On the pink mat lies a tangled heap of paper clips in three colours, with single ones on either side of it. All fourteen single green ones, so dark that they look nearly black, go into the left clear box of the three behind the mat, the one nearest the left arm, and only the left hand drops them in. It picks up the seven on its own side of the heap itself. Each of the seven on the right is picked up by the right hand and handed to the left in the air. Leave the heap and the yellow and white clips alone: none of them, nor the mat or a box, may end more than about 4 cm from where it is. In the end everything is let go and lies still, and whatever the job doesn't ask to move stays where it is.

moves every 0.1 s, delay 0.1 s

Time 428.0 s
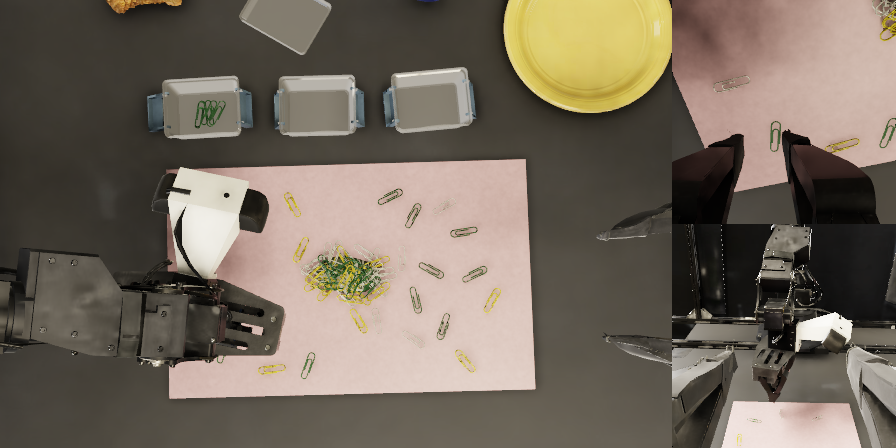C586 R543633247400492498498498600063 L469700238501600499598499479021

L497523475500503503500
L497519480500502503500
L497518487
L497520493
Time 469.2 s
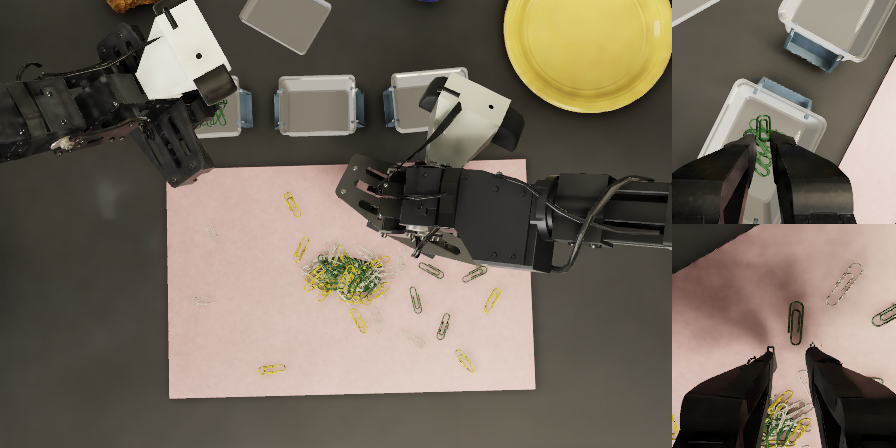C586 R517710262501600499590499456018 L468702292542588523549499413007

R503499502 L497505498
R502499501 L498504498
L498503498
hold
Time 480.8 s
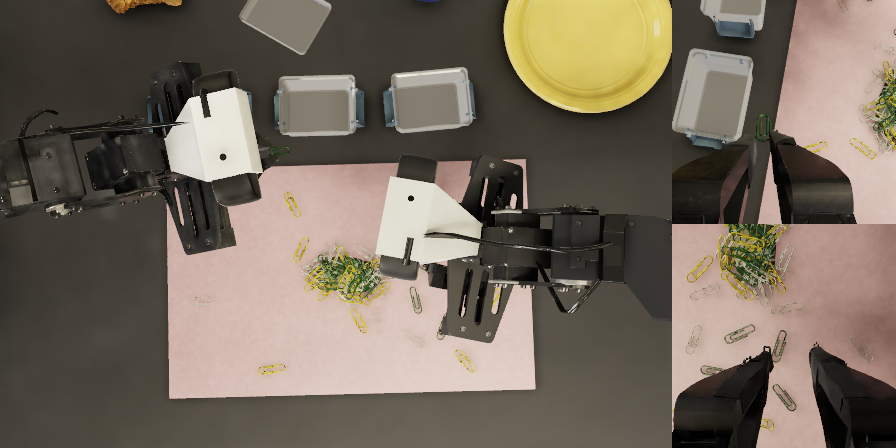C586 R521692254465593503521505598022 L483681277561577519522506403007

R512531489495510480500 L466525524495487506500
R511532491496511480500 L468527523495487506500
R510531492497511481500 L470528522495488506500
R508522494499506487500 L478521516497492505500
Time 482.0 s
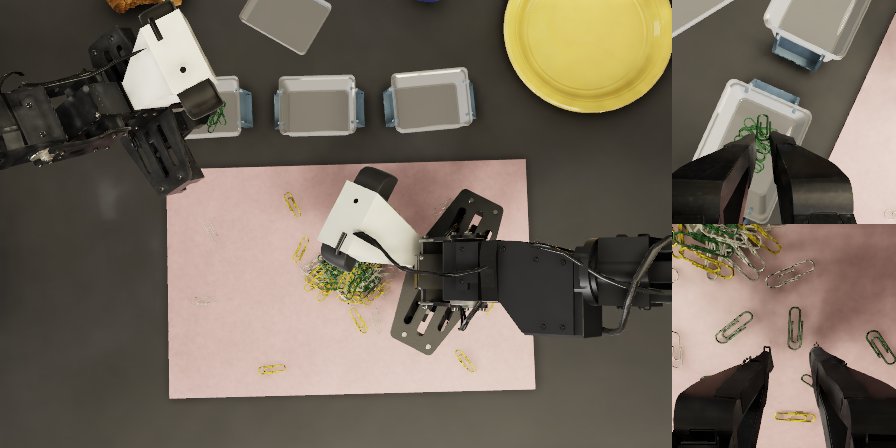C586 R525710249500600500545500589022 L468697290547585524546500411007

R506510500 L490515504498497504500
R506510500 L491514503497497504500
R507510500500499497500 L492515502497497505500
R507510500500499497500 L491514502497497504500
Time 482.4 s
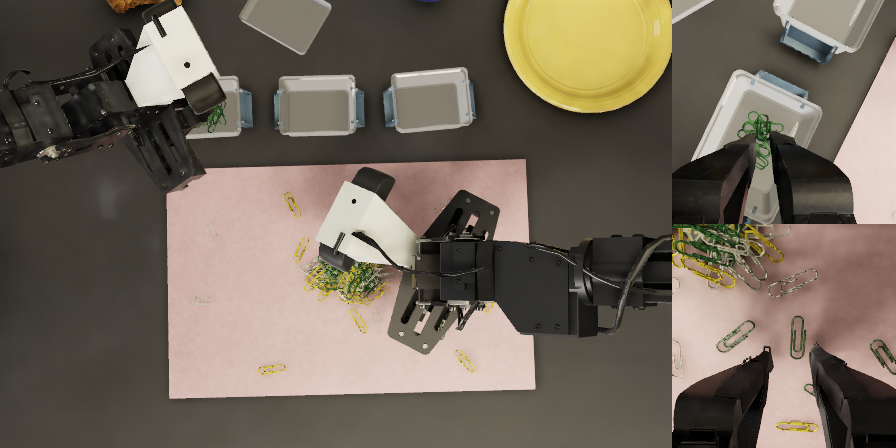C586 R524711249499600500545500589022 L467701290544587523548499412007

R508508500500499497500 L493510503498498503500
R508507501500499497500 L495506503
R508507500500499497500 L496504504
R508507500500499497500 L496504503
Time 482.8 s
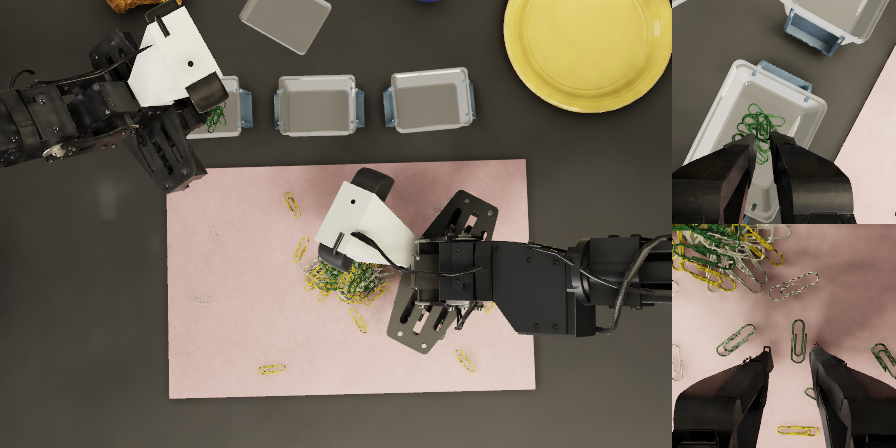C586 R524712249499600500545500589022 L466703290542588522549499413007

R507505500 L496503503
R505503501 L495504503
R504502501 L496503502
R502502500 L498502502
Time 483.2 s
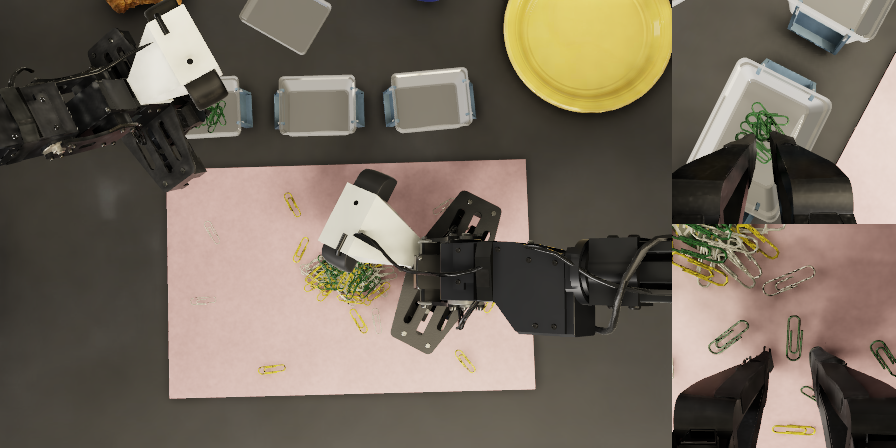C586 R525713249501600500545499590022 L465703291541588522550499413007

R502502501 L498502500
R502502500
hold
hold
R501502500500500500485 L499501499500500500519
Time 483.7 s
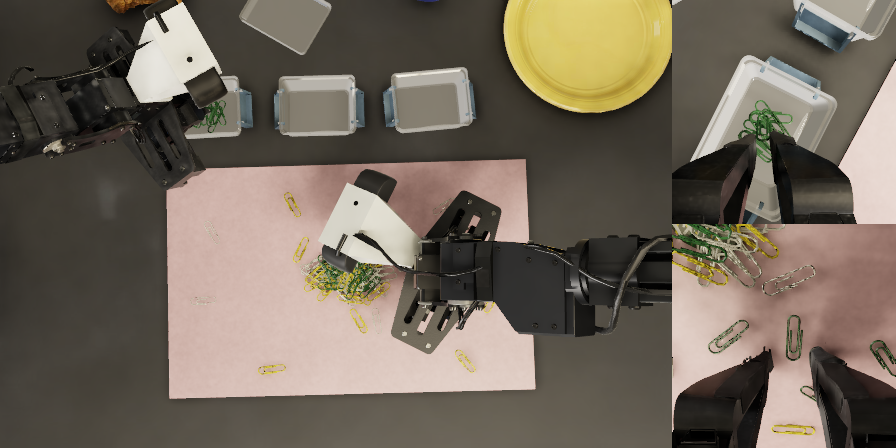C586 R525713249501600500544499590022 L465703291541588522550499413007

R501502501500500500485 L500500500500500500519
R501502500500500500492 L500500499500500500512
R500502500
R500502500
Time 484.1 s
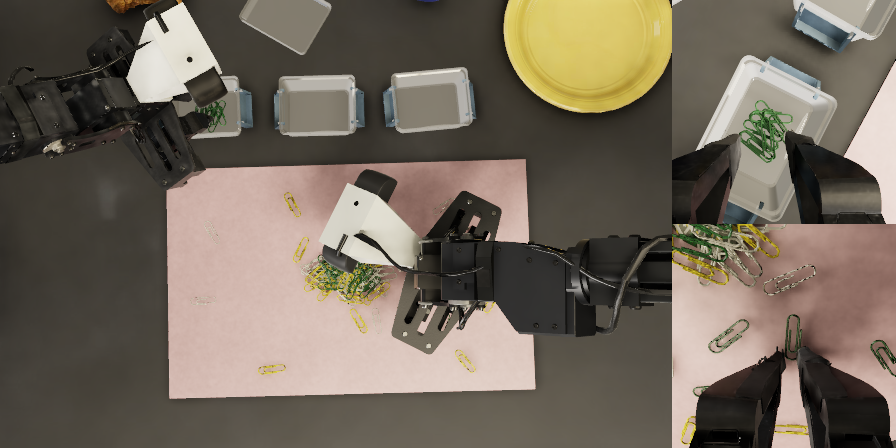C586 R525713249501600500544500590008 L465703291541588522550499413025

R500502500
R500502500
R501503500
R501503500
R500502500
hold
R501502500
R500502500
hold
R501502500
R501503500
R501498501500497503500 L501494500501501499500
R500493501501493508500 L501487499503502497500
R497483503501490513500 L505477494504505496500
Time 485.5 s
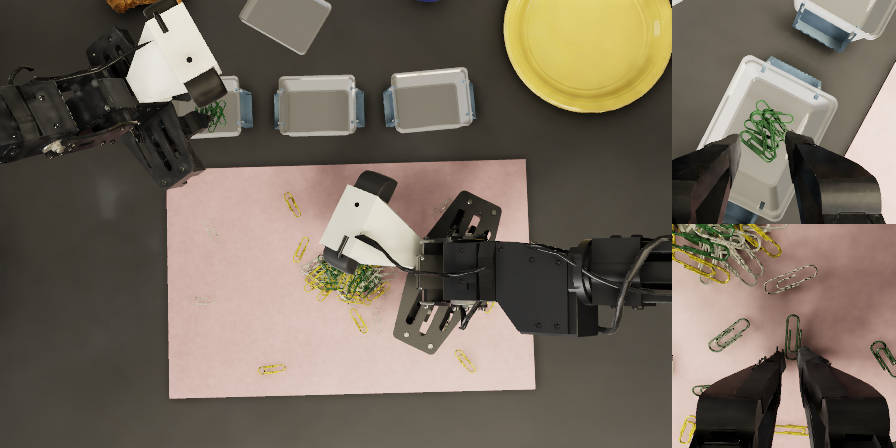C586 R525713249499600500542500591008 L465703291541588523550499413025

R494474504502489517500 L510468490505508494500
R488464508503489519500 L517463482506512494500
R482457512503490521500 L523459476506513494500
R480455516504491521500 L529457473506515493500
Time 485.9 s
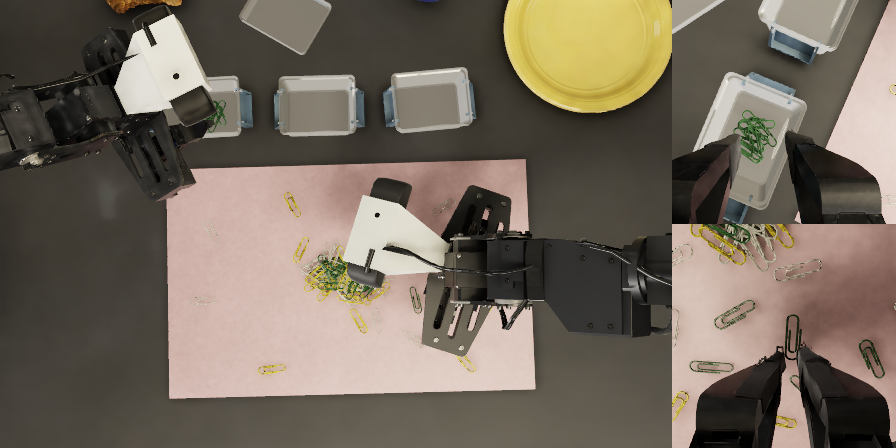C586 R525707250483599501528504596008 L468694287548585523542502409025

R479455517505492521500 L532458472506515493500
R479456518506492521500 L533460472506515492500
R478457518507492521500 L535461470506515492500
R479459518507493519500 L534464471505514493500
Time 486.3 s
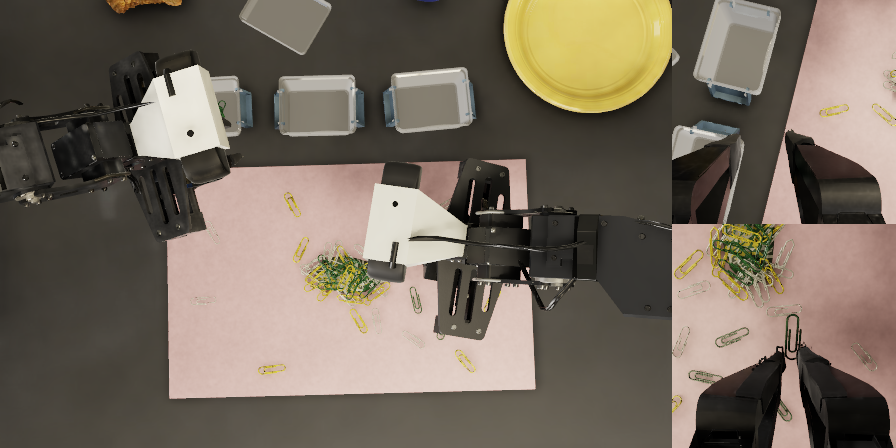C586 R519695255463593503515503599008 L477682278557579519525505403025

R481463516507494518500 L534467473505513493500
R483469513506496515500 L528474479504510494500
R486473512507496515500 L529479480504510494500
R487474511508494515500 L533482478504510494500
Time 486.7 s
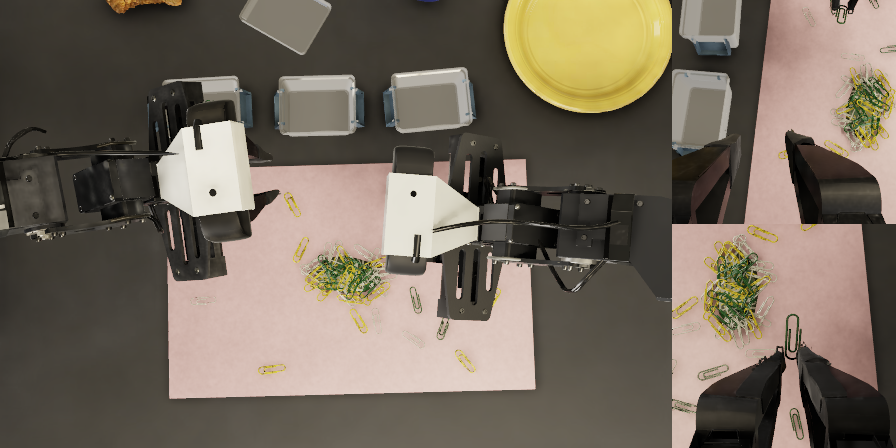C586 R514687260447585506507497600008 L487673269565575515512509401025

R488476510507495514500 L531484480503509494500
R491479508506496512500 L531493485503507495500
R492482506505497511500 L530502492502505496500
R493483505505497511500 L529504495502504496500
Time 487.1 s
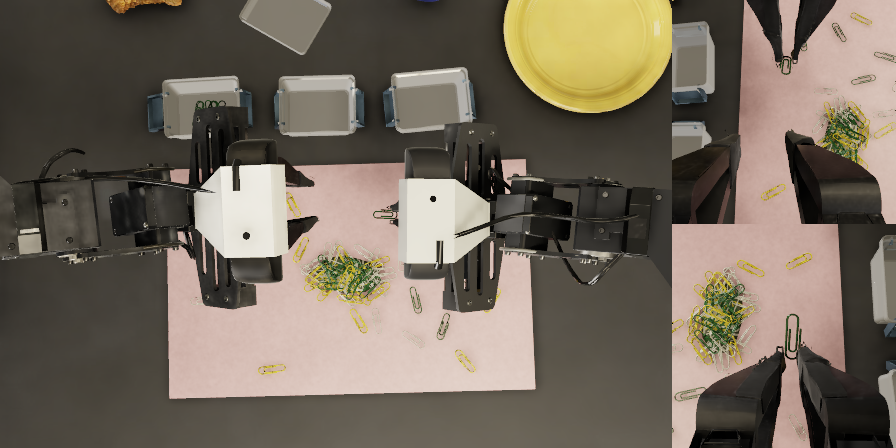C586 R511683263437577509500489599008 L496671264570571511504512401025

R494485505503499508500 L521501496502503496500
R495487503502500506500 L517501498501502497500
R496488503501501504500 L516502499
R496488503500501504500 L515502499
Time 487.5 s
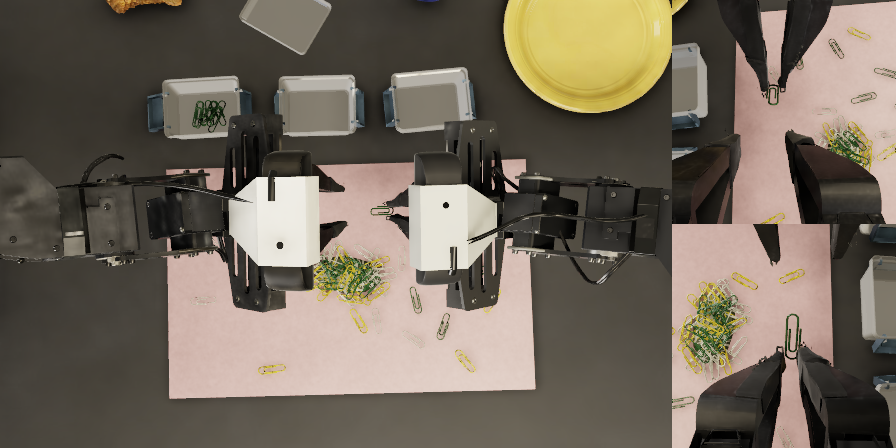C586 R510682263433573510498484599008 L501674263571569510501513401025

R497489502499501504500 L513501499
R496488501499501504500 L512499500
R497491502500501503500 L511497499
R498494502 L510499500
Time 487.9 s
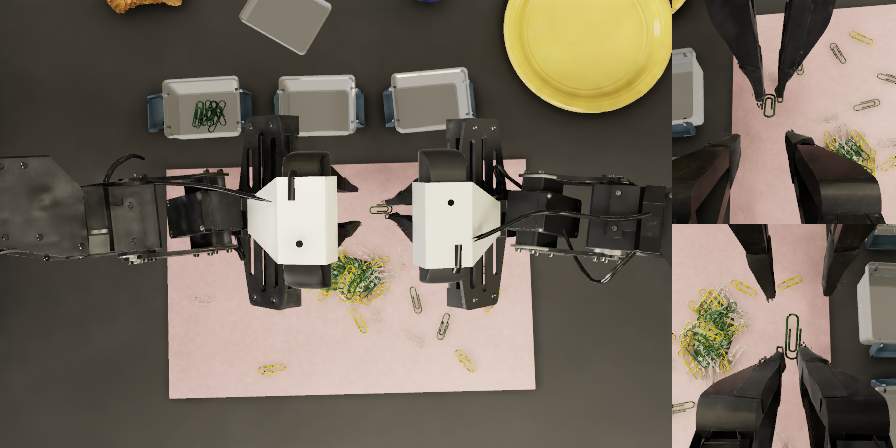C586 R510680264431572510498485599008 L504677263571569510501513401025

R498495501 L511499500
R498497500 L511498500
R498498500 L509496500
R498498500 L507494499
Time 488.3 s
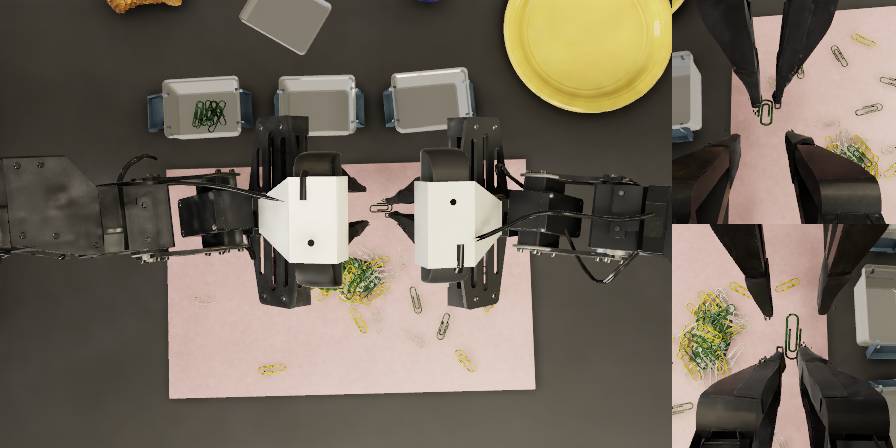C586 R510680264431572510499484599008 L506678263571569510501513401025

R498498500 L506493499
R499498501 L505494498
L505495498
L505494498
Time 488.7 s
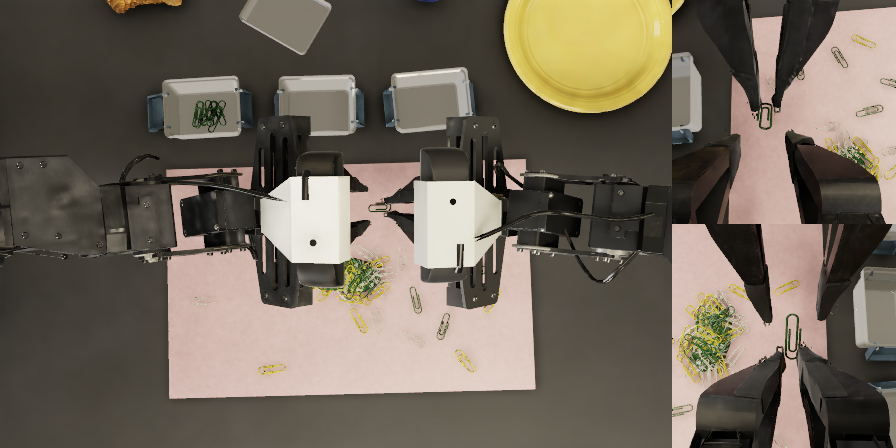C586 R510679264431571510499484599008 L506678264571569510501513401025

L504495498
L503496499
L501498499
hold
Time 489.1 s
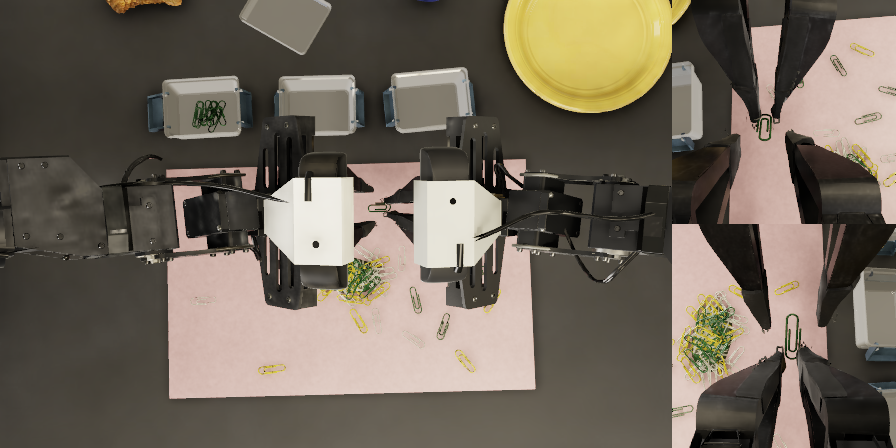C586 R510679264431571510499485599008 L507677263572568510501513401025

hold
hold
L500500500500500500482
L500501500500500500482
L501499500500500500490
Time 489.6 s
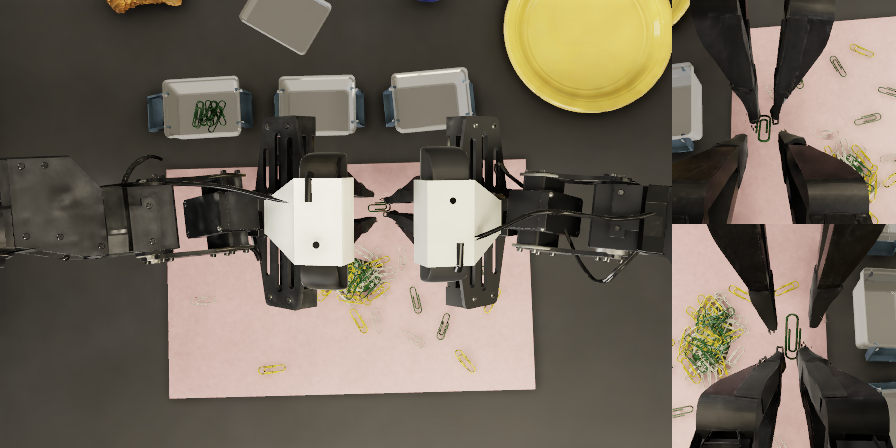C586 R510679264431571510499485599008 L507677263572568510501513401012

hold
hold
hold
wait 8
R500501500500500500516
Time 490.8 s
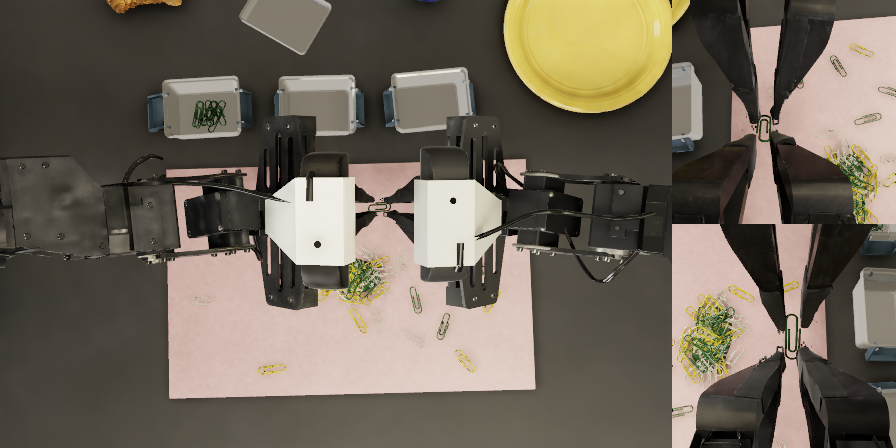C586 R510679264431571510499485599007 L507677263572568510501513401007

R499500499500500500516
R500500499500500500510
hold
hold
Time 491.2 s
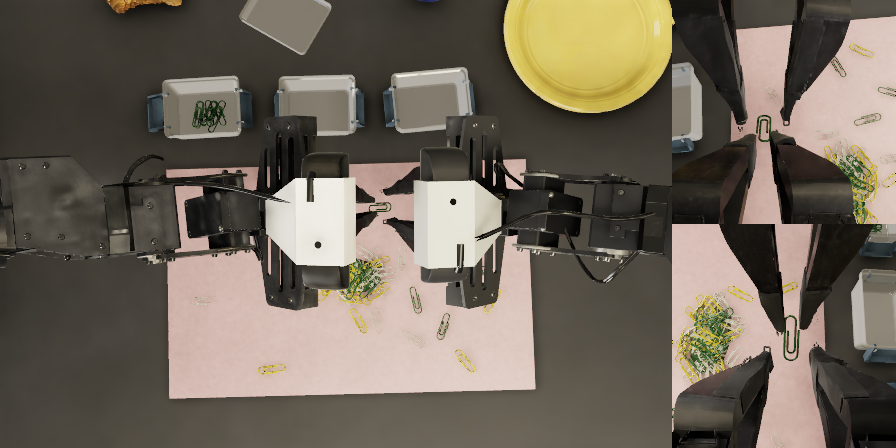C586 R510679264430571511499484599022 L507677263572568510501513401007

hold
hold
R504499499 L495498501
R507498499 L490495501
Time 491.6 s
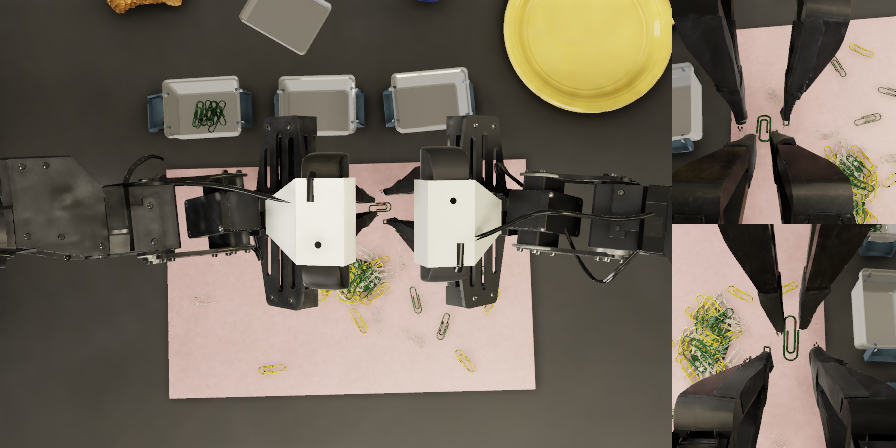C586 R510679264430571511499484599022 L507677263572568510501513401007

R514502498499500495500 L481494506499497501500
R522510497499499489500 L472495511498495503500
R527518496499498483500 L465501518497492505500
R528524496499497480500 L460507525496490506500
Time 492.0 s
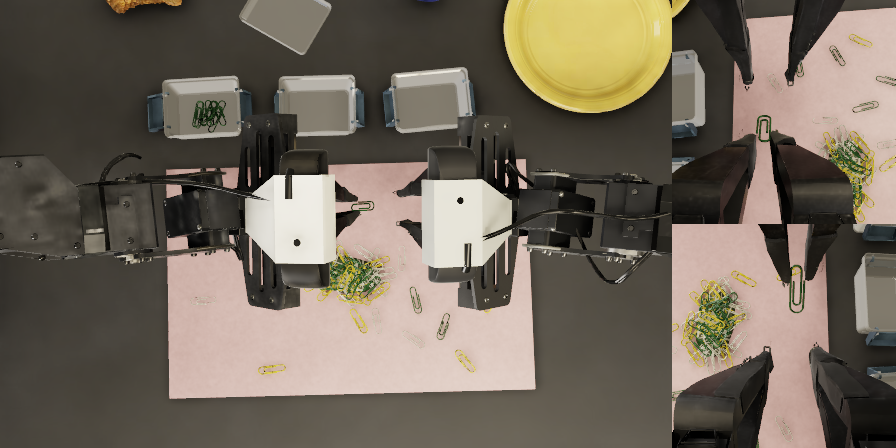C586 R514679263435576510498485599022 L502675264571570510502512401007

R520518498500498486500 L470507519497492504500
R517519499499498486500 L471510519497491504500
R518523498499497484500 L469513521497490505500
R514520499499498487500 L474512518497492505500
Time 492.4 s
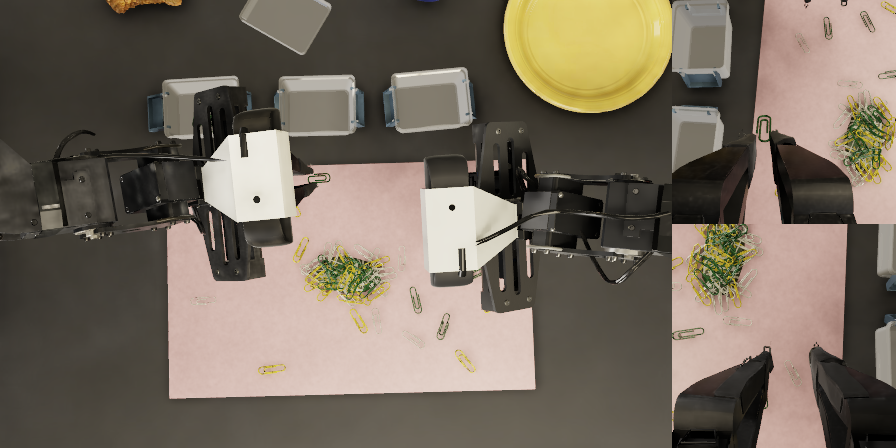C586 R521685262450586508493487599022 L493677270567573514512509401007

R514522499499498486500 L473513521497491505500
R515526499499497483500 L470517522496490505500
R513523500499498486500 L474515517497492504500
R513523500499498485500 L474516519497490504500
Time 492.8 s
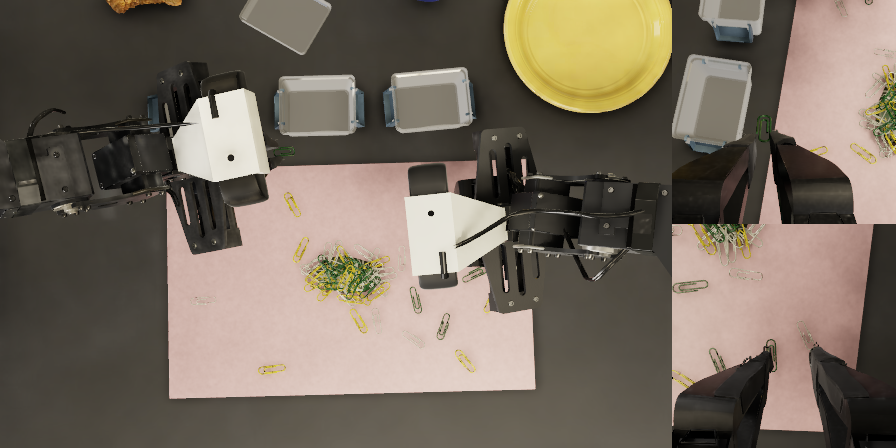C586 R526691262464593506489490599022 L485681277561577518521507402007

R515527500498497483500 L471521520496489505500
R512522500499497486500 L476516517497492504500
R512524500498497485500 L475519518496491505500
R512527499498497483500 L474524518496490505500
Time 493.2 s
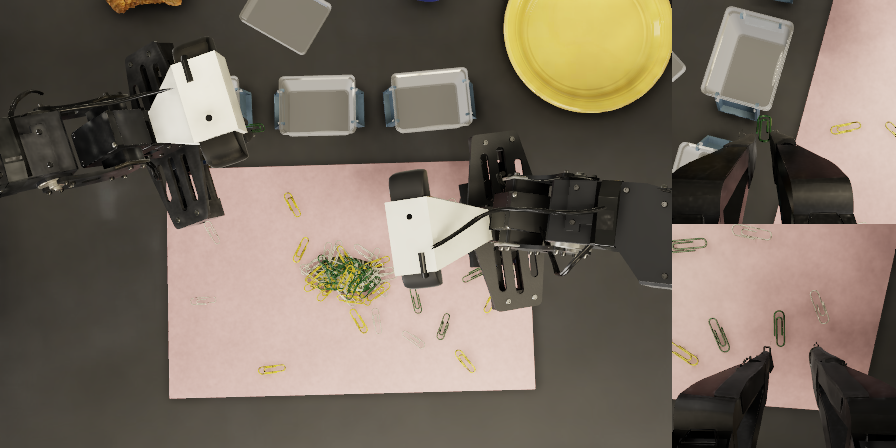C586 R530698261480598504485493599022 L478686283556580521530504405007

R511523500498498486500 L478521515497491504500
R508521500498498489500 L480524514496492505500
R505520500498498490500 L481525511496493505500
R506520500498498490500 L481527511496493505500
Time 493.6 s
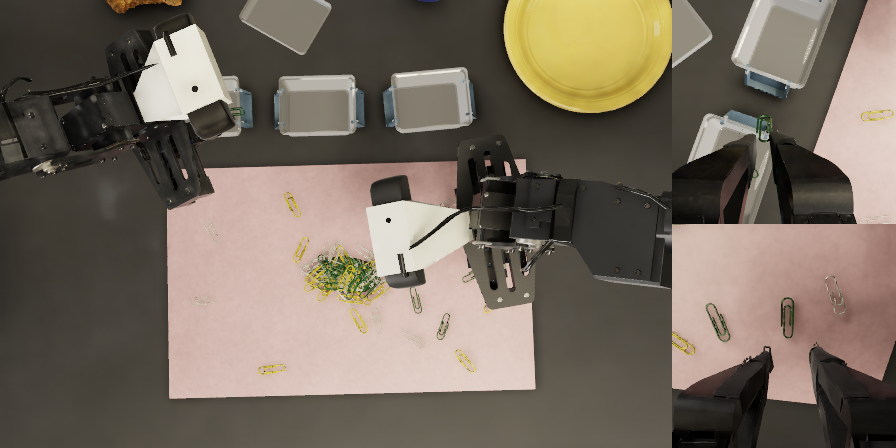C586 R533705261494600501482498598022 L473691287552582524539502408007

R504515500499498493500 L485521508497494504500
R504513501499499496500 L487519505497495504500
R503511501 L488518504497496504500
R503512501 L489518504497496504500
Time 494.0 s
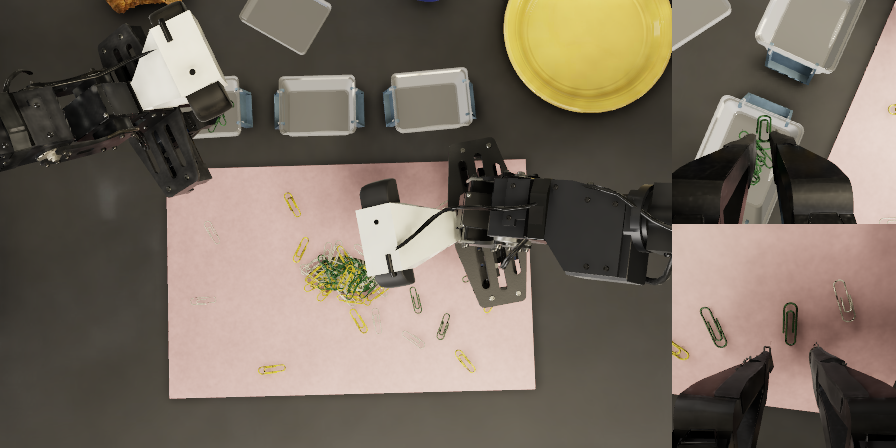C586 R533709261500600500481500598022 L470696290548584524544501410007

R503511500 L489518503497496504500
R505511500 L490516503497496504500
R504510500 L491515502497497504500
R505510500 L491514502496497504500
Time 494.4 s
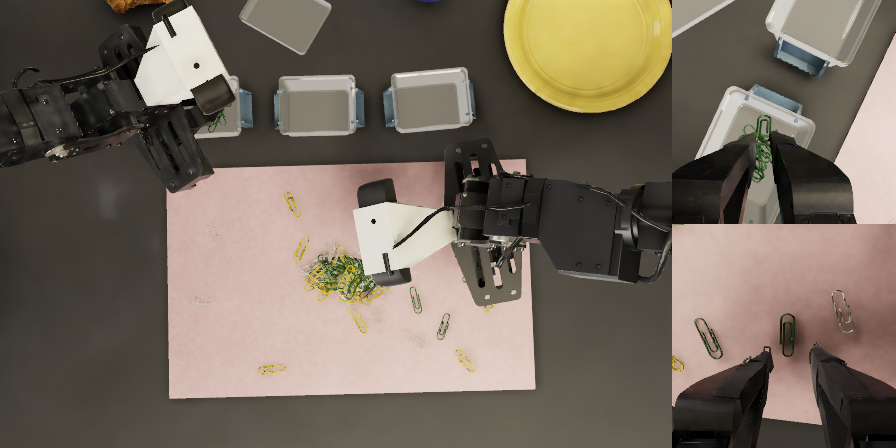C586 R533711261499600500481499598022 L469700291545586524546500411007

R506510500 L491513501496497504500
R507508500500499497500 L493509501498498503500
R507507499500499497500 L495506502499498502500
R507507499499499497500 L496505502
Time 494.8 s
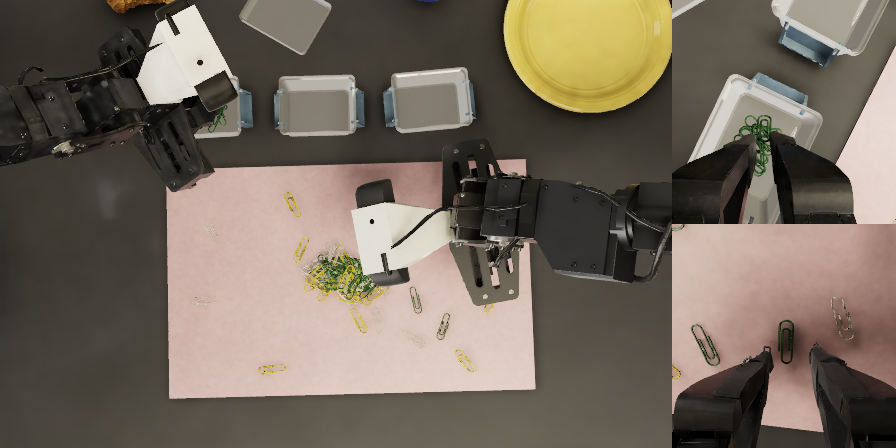C586 R532712261499600501481499598022 L468703291543588522548499412007

R507507499 L496504501
R507506499 L496503501
R506505500 L496504501
R504503500 L496504501
